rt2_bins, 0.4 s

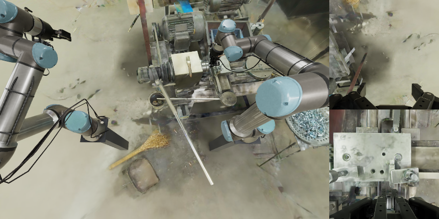R 418 -277 933, -1 0 -100, -99 -16 1, 14. L 376 550 1204, 46 0 -89, 2 100 1, 88. Camera -237 12 1846, 34 2 -94, 1 -100 -2

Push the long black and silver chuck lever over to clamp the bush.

0 128 128 126 128 128 128 254 128 128 128 128 128 128 0
